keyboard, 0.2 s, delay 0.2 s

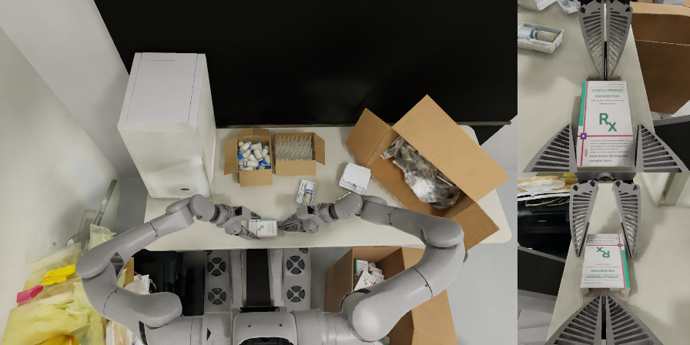R 113 1308 398, -70 71 -2, -3 0 100, 1. L 13 1311 397, 64 77 2, 2 0 -100, 81. Camera 1335, 1 90 44, 100 -1 0

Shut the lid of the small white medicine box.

R> d4 x1 L> r16 x3
